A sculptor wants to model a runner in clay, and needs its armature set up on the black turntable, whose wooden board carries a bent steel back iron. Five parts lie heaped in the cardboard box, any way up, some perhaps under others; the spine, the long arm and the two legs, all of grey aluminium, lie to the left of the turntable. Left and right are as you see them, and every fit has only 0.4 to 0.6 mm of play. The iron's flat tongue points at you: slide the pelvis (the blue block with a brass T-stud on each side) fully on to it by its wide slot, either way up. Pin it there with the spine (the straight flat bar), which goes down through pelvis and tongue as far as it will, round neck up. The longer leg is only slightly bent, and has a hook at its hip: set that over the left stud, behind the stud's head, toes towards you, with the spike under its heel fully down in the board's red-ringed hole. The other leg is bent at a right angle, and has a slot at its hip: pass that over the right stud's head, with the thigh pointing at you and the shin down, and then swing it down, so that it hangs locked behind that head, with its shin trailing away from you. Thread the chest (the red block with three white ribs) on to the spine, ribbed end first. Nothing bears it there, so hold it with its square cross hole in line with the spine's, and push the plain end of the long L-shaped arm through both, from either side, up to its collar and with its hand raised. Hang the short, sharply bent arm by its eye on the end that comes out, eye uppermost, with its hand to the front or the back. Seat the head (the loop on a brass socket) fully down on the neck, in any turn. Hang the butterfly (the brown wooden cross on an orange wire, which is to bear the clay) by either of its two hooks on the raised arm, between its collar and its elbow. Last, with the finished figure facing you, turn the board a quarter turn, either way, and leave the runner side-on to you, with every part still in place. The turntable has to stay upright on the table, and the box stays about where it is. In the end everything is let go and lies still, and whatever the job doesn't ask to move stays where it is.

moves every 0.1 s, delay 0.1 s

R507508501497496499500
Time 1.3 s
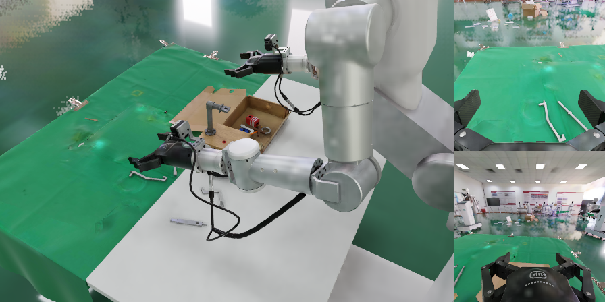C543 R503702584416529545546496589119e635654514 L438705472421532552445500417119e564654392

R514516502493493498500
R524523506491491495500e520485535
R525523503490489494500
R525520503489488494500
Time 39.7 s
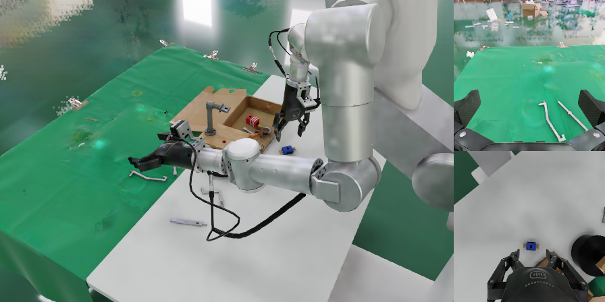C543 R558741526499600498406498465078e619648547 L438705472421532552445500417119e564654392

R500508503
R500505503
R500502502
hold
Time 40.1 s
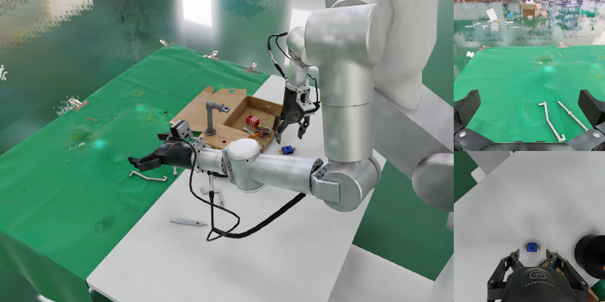C543 R559744526500600499406499465078e618647548 L438705472421532552445500417119e564654392

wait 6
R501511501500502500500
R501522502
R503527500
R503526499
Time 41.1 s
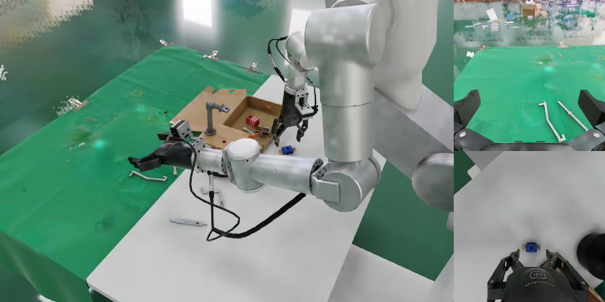C543 R558749527499600499406499467078e618648547 L438705472421532552445500417119e564654392

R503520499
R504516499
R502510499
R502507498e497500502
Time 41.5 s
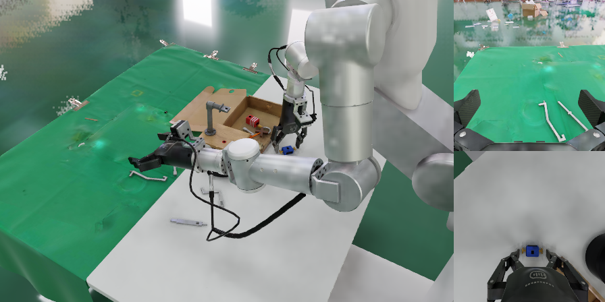C543 R558756527499600499406499467078e617649545 L438705472421532552445500417119e564654392

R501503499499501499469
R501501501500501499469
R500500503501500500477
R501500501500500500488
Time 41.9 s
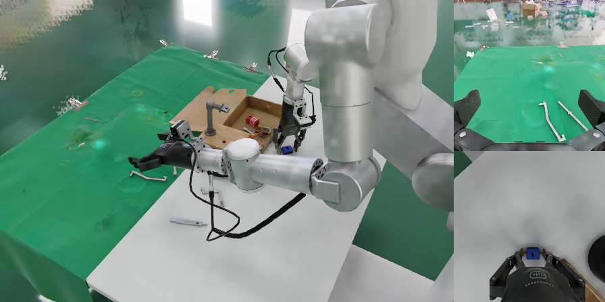C543 R559758527500600499405500468061e617649546 L438705472421532552445500417119e564654392

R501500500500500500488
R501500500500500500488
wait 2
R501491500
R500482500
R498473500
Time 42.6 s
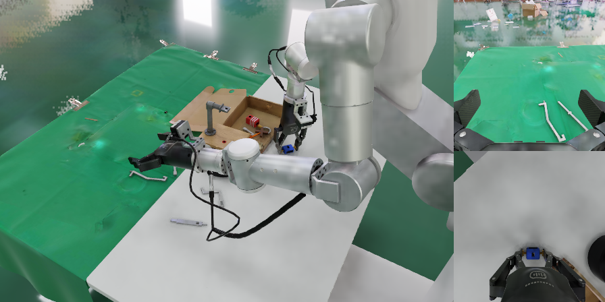C543 R559756527501600499405500468061e617648546 L438705472421532552445500417119e564654392

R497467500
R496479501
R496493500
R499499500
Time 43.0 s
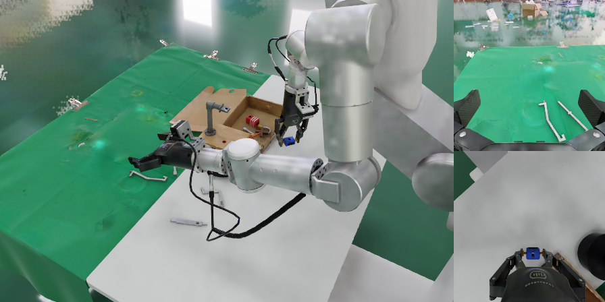C543 R559747527500600499405500468061e617647549 L438705472421532552445500417119e564654392

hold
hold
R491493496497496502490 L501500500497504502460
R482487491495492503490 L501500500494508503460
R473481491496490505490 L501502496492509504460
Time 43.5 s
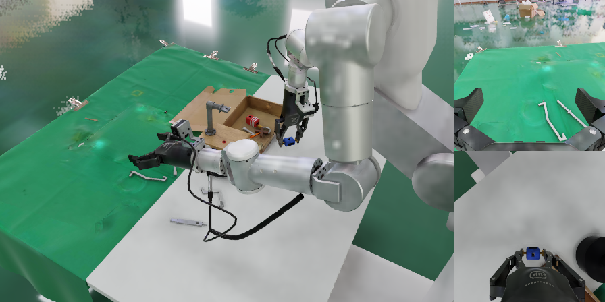C543 R558745525500600496407498464061e616646550 L438705473423532555441496419106e564654392

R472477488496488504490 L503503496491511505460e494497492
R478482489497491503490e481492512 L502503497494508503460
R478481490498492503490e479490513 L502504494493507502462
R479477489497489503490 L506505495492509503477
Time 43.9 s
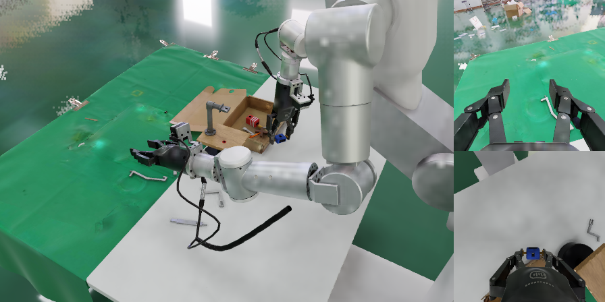C543 R549738520496599490413492452061e610644553 L439705471428534561432485428050e561652389

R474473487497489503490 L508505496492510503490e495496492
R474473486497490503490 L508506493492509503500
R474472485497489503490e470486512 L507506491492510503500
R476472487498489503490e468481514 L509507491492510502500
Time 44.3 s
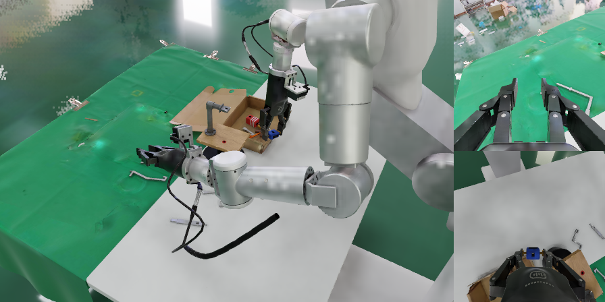C543 R540728514495599484422487439061e601642556 L442707470436538567423474441034e558650384

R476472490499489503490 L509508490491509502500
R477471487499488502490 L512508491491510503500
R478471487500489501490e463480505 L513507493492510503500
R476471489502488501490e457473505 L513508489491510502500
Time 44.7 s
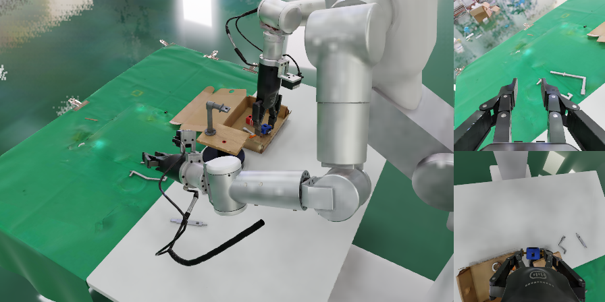C543 R532717508496598481432483428061e588636559 L446709467444544570417465456034e555647379

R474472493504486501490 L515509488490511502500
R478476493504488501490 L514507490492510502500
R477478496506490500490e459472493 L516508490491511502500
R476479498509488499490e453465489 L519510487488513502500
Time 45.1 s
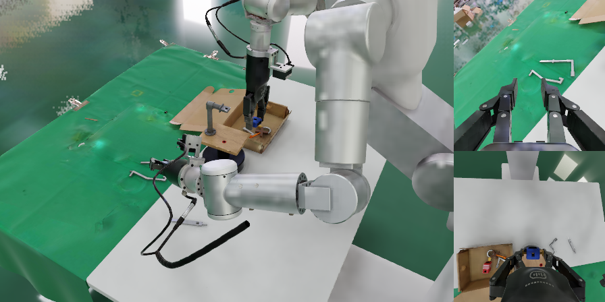C543 R524706504499599484446486417061e572627558 L452712463453551572413458474034e552642374

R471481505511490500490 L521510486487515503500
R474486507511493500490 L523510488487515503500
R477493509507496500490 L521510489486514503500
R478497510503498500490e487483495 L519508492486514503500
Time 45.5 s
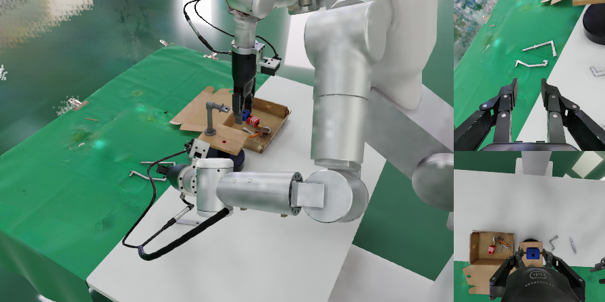C543 R514700505501600497457498410061e558617552 L459716458465563569413451500034e547636367

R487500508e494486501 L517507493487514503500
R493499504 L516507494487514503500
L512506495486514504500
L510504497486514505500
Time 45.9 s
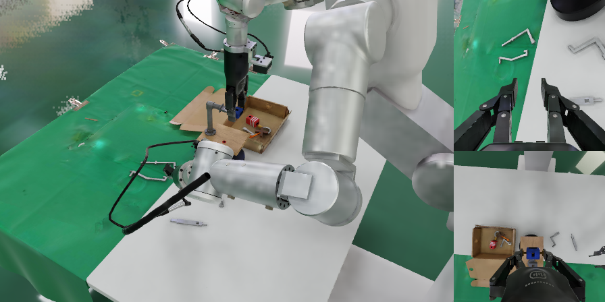C543 R510700508501600499457500410061e555613551 L465720454474575561417450526034e541629363

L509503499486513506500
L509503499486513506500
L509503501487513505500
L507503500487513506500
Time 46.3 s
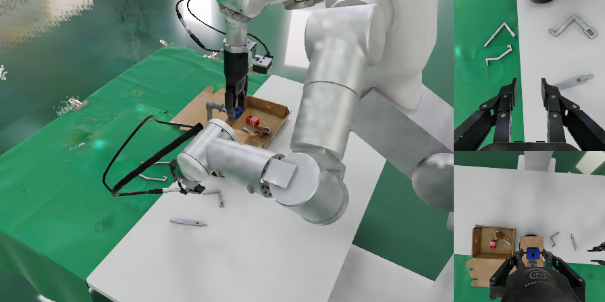C543 R510700507501600499457500410061e554612551 L468722452478585548428452551034e534625363

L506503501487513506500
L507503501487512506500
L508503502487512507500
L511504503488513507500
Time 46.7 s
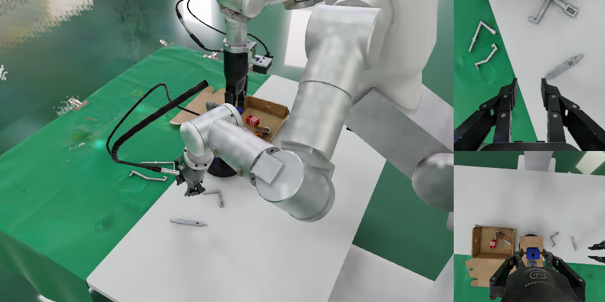C543 R509700507501600499457500410061e554612551 L469724450477591534443459571034e529628367

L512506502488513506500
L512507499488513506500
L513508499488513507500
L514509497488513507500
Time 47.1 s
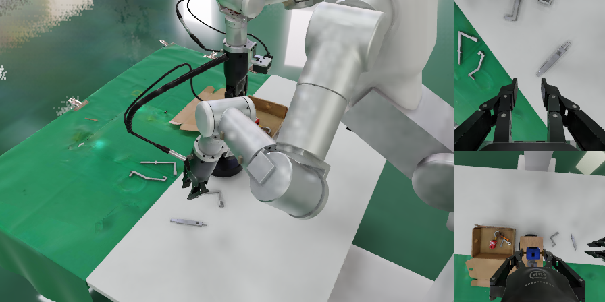C543 R509700507501600499457500410061e554612551 L473726449472594521462469587034e528633371

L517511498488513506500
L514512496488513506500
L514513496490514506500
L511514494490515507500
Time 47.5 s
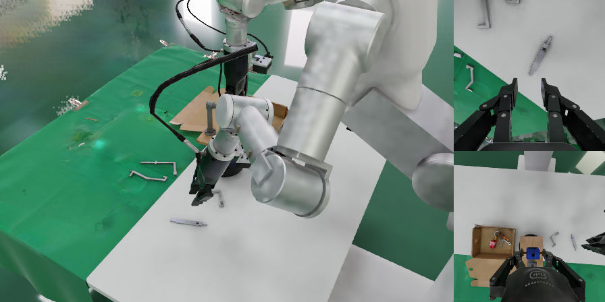C543 R509700507501600499457500410061e554612551 L476730447464593510481482597034e529638375

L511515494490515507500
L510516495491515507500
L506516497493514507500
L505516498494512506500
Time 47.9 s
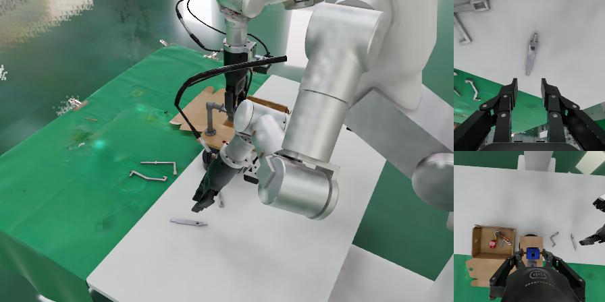C543 R509700507501600499457500410061e554612551 L478734445454589507504494600034e532640376

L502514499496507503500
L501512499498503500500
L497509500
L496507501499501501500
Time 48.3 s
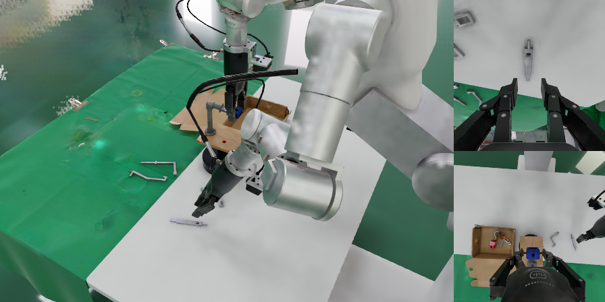C543 R509700507501600499457500410061e554612551 L478739445451587507513499599034e534641376

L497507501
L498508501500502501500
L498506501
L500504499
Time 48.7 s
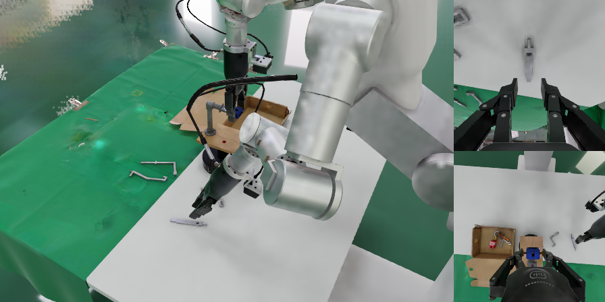C543 R509700507501600499457500410061e554612551 L477742445450586508515500599034e534642377

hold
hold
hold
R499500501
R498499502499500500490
